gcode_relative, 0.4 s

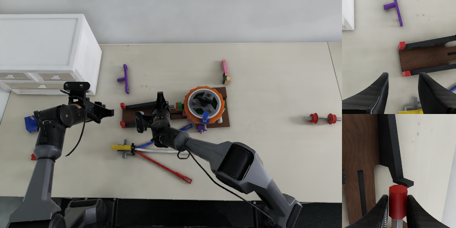R 374 85 87, 69 7 -72, 72 3 70, 18. L 312 282 231, 50 -14 -86, -9 -99 11, 30. Camera -11 4 989, 37 5 -93, 2 -100 -4

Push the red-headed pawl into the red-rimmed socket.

T1 G91 G1 X0.0 Y0.0 Z0.0 A0.0 B0.0 C0.0 S0.0
T2 G91 G1 X37.0 Y-34.4 Z-18.5 A-3.4 B2.8 C-8.2 S29.4
